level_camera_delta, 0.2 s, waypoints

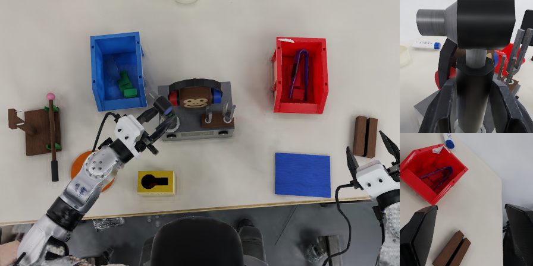R 325 740 175, -18 26 95, 74 -60 31, 62. L -70 760 248, 73 5 69, 69 -1 -73, 28. Camera 922, 0 97 26, 100 0 0

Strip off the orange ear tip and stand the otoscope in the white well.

R500500500500500500501 L500505500495500504486
